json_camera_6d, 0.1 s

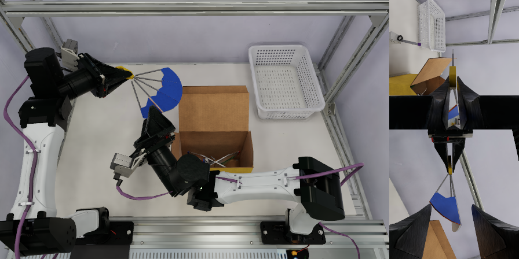R -114 -30 676, -58 -79 19, 35 -46 -82, 62. L -182 -145 718, 65 -51 57, 32 -49 -81, 8. Camera 954, -1 -51 -86
{"right": {"position": [-0.114, -0.030, 0.676], "rotation": [-0.734, 0.409, -0.542, 0.350, -0.456, -0.818], "gripper": 0.062}, "left": {"position": [-0.182, -0.145, 0.718], "rotation": [-0.694, -0.703, 0.156, 0.317, -0.494, -0.810], "gripper": 0.008}}

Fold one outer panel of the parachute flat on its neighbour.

{"right": {"position": [-0.110, -0.027, 0.681], "rotation": [-0.739, 0.407, -0.536, 0.341, -0.460, -0.820], "gripper": 0.062}, "left": {"position": [-0.191, -0.155, 0.721], "rotation": [-0.728, -0.679, 0.094, 0.343, -0.479, -0.808], "gripper": 0.000}}
